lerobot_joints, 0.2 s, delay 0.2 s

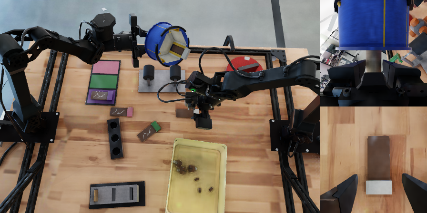R joints -15 100 52 -23 -5 -15, 81 -114 40, 0 35 -94, 100 0 0, 53. L joints 46 112 52 49 31 -119, 297 40 167, 24 -96 -16, -59 -1 -81, 30. Camera -232 -10 863, 37 3 -93, 4 -100 -1
{"right_j1.pos": -15.4, "right_j2.pos": 99.5, "right_j3.pos": 52.5, "right_j4.pos": -22.9, "right_j5.pos": -4.9, "right_j6.pos": -14.7, "right_grip.pos": 67, "left_j1.pos": 45.9, "left_j2.pos": 111.7, "left_j3.pos": 52.5, "left_j4.pos": 48.7, "left_j5.pos": 31.1, "left_j6.pos": -119.4, "left_grip.pos": 37}

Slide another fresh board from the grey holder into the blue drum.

{"right_j1.pos": -20.1, "right_j2.pos": 88.0, "right_j3.pos": 29.7, "right_j4.pos": 3.9, "right_j5.pos": -11.5, "right_j6.pos": -16.6, "right_grip.pos": 68, "left_j1.pos": 45.9, "left_j2.pos": 111.7, "left_j3.pos": 52.5, "left_j4.pos": 48.7, "left_j5.pos": 31.1, "left_j6.pos": -119.4, "left_grip.pos": 0}
